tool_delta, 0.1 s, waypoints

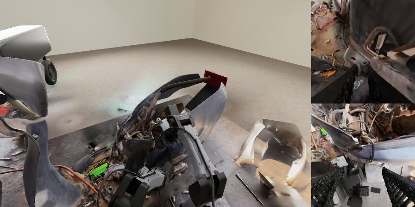R 50 615 592, -24 89 39, 85 0 53, 92. L -68 889 534, -53 73 42, 61 0 79, 27. Camera 920, 0 54 84, 100 0 0

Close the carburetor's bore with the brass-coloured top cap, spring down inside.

R500500500501501499501 L496495505502498501473
